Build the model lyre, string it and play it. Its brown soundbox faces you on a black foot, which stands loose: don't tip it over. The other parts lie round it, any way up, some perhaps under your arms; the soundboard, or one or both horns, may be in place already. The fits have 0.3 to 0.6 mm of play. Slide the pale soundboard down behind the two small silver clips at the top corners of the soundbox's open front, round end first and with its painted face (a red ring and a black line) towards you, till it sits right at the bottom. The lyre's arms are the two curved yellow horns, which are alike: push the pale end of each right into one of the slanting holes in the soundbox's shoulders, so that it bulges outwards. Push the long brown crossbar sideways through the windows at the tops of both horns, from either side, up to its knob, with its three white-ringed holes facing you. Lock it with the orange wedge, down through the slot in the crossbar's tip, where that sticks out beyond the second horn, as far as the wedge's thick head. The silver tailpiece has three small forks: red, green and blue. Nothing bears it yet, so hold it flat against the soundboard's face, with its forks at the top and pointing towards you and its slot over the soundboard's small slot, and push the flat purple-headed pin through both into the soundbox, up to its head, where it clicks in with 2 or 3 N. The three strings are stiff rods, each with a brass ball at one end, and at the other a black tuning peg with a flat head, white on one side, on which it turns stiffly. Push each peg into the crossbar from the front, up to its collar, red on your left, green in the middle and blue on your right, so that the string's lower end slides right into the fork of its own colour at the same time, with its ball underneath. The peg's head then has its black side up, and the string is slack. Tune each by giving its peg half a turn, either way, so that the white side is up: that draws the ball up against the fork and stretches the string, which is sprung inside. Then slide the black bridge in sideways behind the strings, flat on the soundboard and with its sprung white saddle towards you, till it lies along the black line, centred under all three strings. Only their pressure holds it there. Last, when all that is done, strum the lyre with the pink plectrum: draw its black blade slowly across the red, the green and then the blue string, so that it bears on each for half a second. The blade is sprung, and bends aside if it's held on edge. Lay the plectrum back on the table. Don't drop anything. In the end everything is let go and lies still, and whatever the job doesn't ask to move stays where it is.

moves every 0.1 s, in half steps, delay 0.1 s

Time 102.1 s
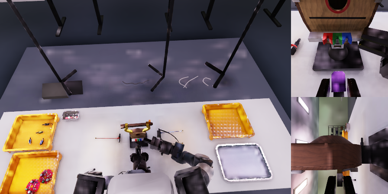C555 R494800366407499536499600500008e575751307 L487809350494551586600501507022e428762288

L501498507
hold
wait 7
L481502492496490498490
L461504483493480495490
L434504466491474495490
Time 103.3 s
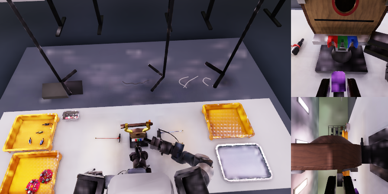C555 R494800367407499536499600500008e575751307 L484808351489552585599500513022e428762287

L413506455489472496490
L396506447488470494490
L388506443488470494490e442492421
L384508441489472496490e442486411
L383512437489472496490
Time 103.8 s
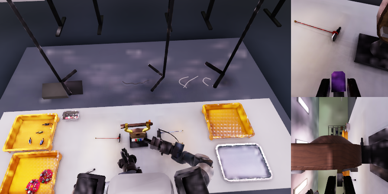C555 R494800367407499536499600500008e575751307 L460809339472560574593497538022e417761275

L386512440491472495490
L389516440488472494490
L394524444486468496490e462470433
L400530449488466494490e479474435
L433540461488470494490
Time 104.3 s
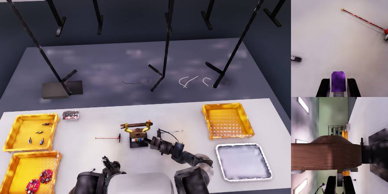C555 R494800367407499536499600500008e575751307 L431814325457569558579498561022e404755260

L463542479490474497490
L487538490495486497490
L496532498
L500518500e512504493
L500504500e510502490
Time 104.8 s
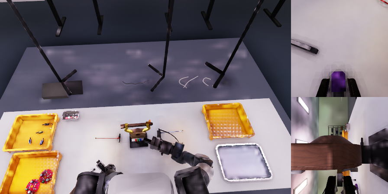C555 R494800367407499536499600500008e575751307 L424824321451573547569500572022e405754257

L498500497
hold
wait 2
L500504497
L500508497
L500508497
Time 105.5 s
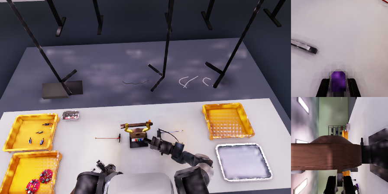C555 R494800367407499536499600500008e575751307 L424824321451573547569500572022e406755256

L500506497
L500504500
L500504500
hold
hold
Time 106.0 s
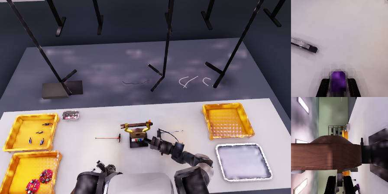C555 R494800367407499536499600500008e575751307 L424825321451573547569500572022e407755256

hold
hold
L502502499500500500514
L502502499500500500513
L502500499500500500510
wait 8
L510484490
L522468480
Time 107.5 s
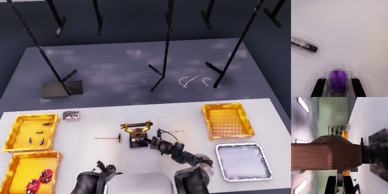C555 R494800367407499536499600500008e575751307 L424825320451573547569500572033e406755256

L530460502500516500500
L529456530500534500500
L518458552500550500500
L513466558500560500500e427456527
L501472553503562500500e417440528
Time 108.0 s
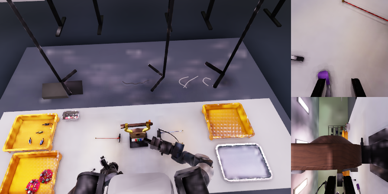C555 R494800367407499536499600500008e575751307 L431815326467574559587500549033e398750258

L496476544502562499500
L489480534501562502500
L488482530503562500500
L482488519501562502500
L477490516501562504500
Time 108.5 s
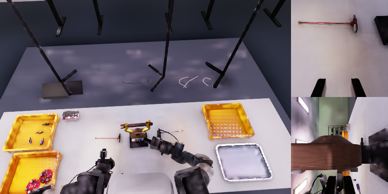C555 R494800367407499536499600500008e575751307 L432809336507573568600497492033e378729268

L473494511502562503500
L472494510501562502500
L470500504500556503500
L471500505501550502500
L473502498501544502500
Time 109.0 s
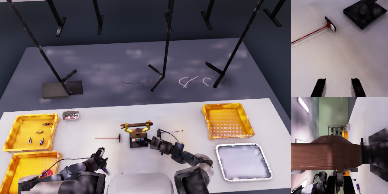C555 R494800367407499536499600500008e575751307 L427807338544572555580498440033e371712273

L473502498501540502500
L473504496501548502500
L470504498501556502500
L470504501502558499500
L473502501502560499500
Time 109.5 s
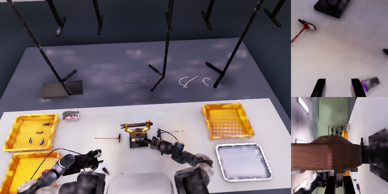C555 R494800367407499536499600500008e575751307 L421809335564572528542498409033e373718272

L477504500503560500500
L479506499503560500500
L483508495502562499500
L486508496502562499500
L489508496502560499500
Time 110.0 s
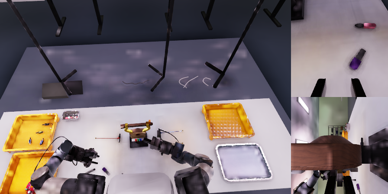C555 R494800367407499536499600500008e575751307 L416811332569571488484499401033e379727288

L491508495502560499500
L496506495500548500500
L502504499500534500500
L500504497500528500500
L499504496500528500500
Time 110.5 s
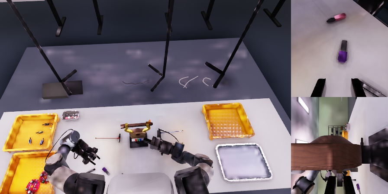C555 R494800367407499536499600500008e575751307 L414813330558571459442500418033e388731304

L507510492500518500500
L513518487501508502500
L508512491
L499504493
hold
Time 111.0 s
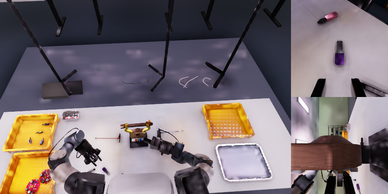C555 R494800367407499536499600500008e575751307 L416815328552571453433501426033e390731308

hold
L505510491502500503500
L512520483505500506500
L520528474504502505500
L523534471504502505500
L520530477e496500495
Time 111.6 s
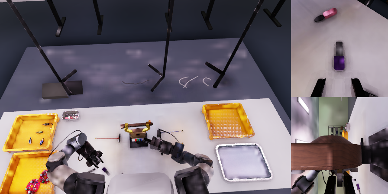C555 R494800367407499536499600500008e575751307 L420820325550575456433501426033e388731305

L515524480e502500503
L510516490
L511512491
L508510494
L505508493
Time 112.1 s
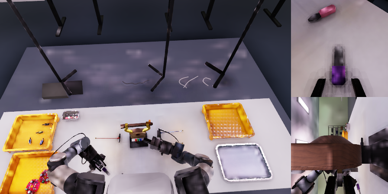C555 R494800367407499536499600500008e575751307 L423825321549575456433501426033e388732304

L500504497
hold
L499502498500500500467
L499502498500500500467
L499502498500500500479
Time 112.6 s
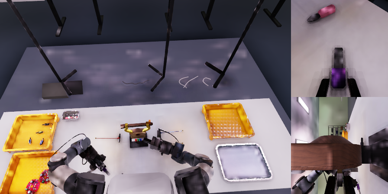C555 R494800367407499536499600500008e575751307 L424826321549575456432501426022e388732304

L499502498500500500479
L499502498500500500479
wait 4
L499480498
L499460498500498500490
L504460505500478500490
L509472505502458499490
L517478502502446499490
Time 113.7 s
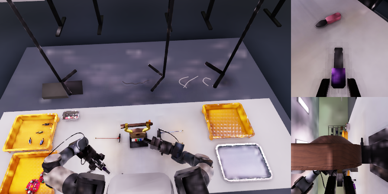C555 R494800367407499536499600500008e575751307 L424820322554575462442501419021e383727300

L527478504500442497490
L541480506500442497490
L549484510500440497490
L562484510500442497490
L566486512500442497490
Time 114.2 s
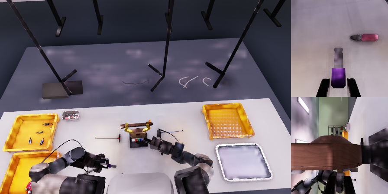C555 R494800367407499536499600500008e575751307 L434815325566575498494502400021e375719288

L564488510500450497490
L559490507500458497490
L545490508502474499490
L529492505502486499490
L519494511503488500490
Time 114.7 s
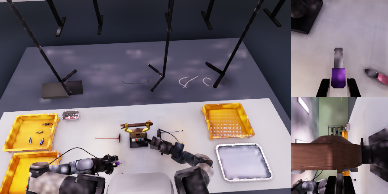C555 R494800367407499536499600500008e575751307 L448813328563574524533502406021e374715290

L521494507502490499490
L526492510502486499490
L532492511502482499490e519498546
L554490516502470499490
L571488522502456499490
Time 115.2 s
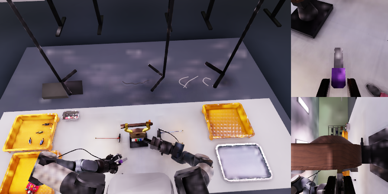C555 R494800367407499536499600500008e575751307 L454812331558573536549503413021e379715301

L585486520499450496490
L584486522499446496490e555594508
L584486522500446497490e567606495
L579486522499444496490
L571486525501444494490
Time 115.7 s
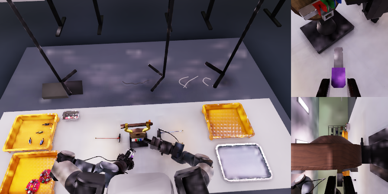C555 R494800367407499536499600500008e575751307 L474809338534572560585504447021e395735308

L564488529501442494490
L550492527500446497490
L537492527500448497490
L519496521500458497490
L512496516500470497490e551528474
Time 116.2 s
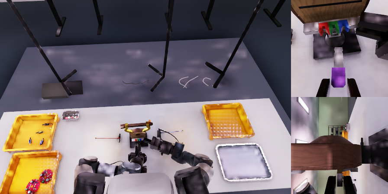C555 R494800367407499536499600500008e575751307 L486807345503571570600502494021e420753306

L502500522500480500490e528518480
L499502524499488498490
L497500515
L501498507
L502498503
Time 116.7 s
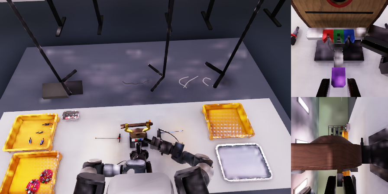C555 R494800367407499536499600500008e575751307 L487807349494571570600501508021e427756303

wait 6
R501500502 L498500504
R501500504 L499500508
R502500506 L497500510
R501498504500502500493 L496498508
R501498504 L496500508
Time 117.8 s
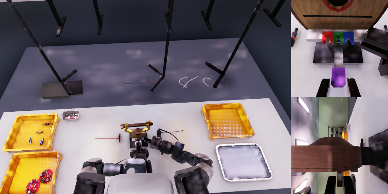C555 R494800367407499536499600501008e575751307 L487807350494571570600500508021e427756304

R501500504 L498500507e498506488
R502502506 L498500507e499508486
R502498506e502494512 L498502504497500500490
Re503494510
hold
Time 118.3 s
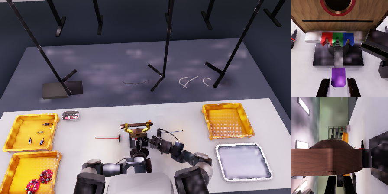C555 R494799368407499537499600500008e574751308 L487807352495572570600500507021e426757303

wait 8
L500498503
L501498504
L501500504500500503490
L500500503
L498500504e501506489
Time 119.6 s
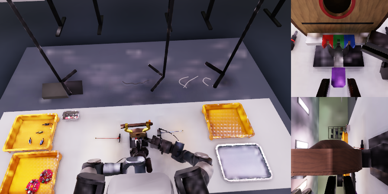C555 R494800368407499537499600500008e575751309 L487806353494572569600501507021e427757303

L498500504e500506487
L498504501
L500502503
L500502503
L501502504
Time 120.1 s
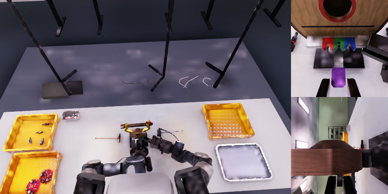C555 R494799368407499537499600500008e575751309 L487806354494572569600502507021e427757302

L499502506
hold
L500500503e501506489
L498500504e500506487
R500502500500500500514 L498502504
